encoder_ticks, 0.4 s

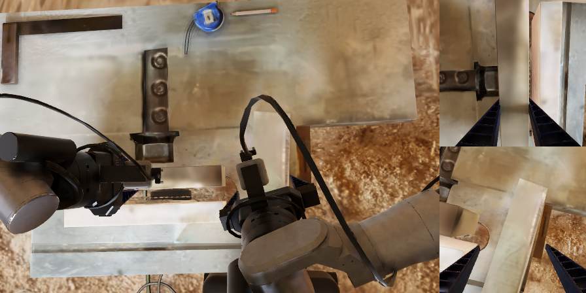R joints -83 -34 80 -129 -47 93 8, 310 -5 115, 48 9 -87, 28 -96 5, 102. L joints -40 81 -35 -116 92 73 136, 324 240 129, 2 -31 -95, -100 -3 -1, 40. Camera 305 -5 873, 11 11 -99, 0 -99 -11
1099,1665,2962,583,1518,3106,2139,102,1595,2970,1645,732,3092,2884,3591,40

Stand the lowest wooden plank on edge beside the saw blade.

1138,1729,2987,626,1533,3170,2364,103,1596,2969,1645,732,3090,2883,3591,22
